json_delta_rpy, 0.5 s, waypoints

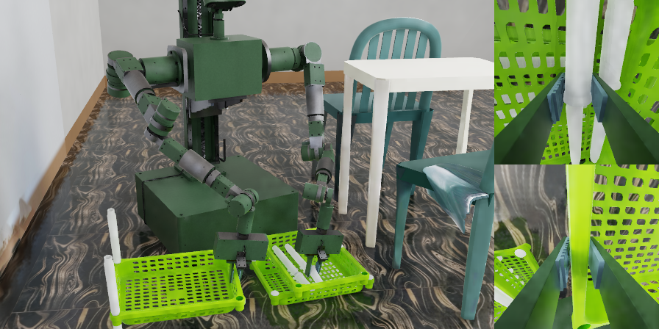R 544 -217 184, -15 -10 -98, -29 -95 14, 20. L 501 102 91, -3 -17 -98, -16 -97 18, 28. Camera 1907 -905 1111, -83 44 -34, 47 88 0

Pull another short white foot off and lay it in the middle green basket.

{"right": {"position": {"x": -75.1, "y": -30.1, "z": -142.0}, "rotation": {"roll": -12.3, "pitch": -3.7, "yaw": 8.7}, "grip": 0.00}, "left": {"position": {"x": -2.3, "y": 2.0, "z": -1.9}, "rotation": {"roll": 0.1, "pitch": 0.1, "yaw": -0.1}, "grip": 0.00}}
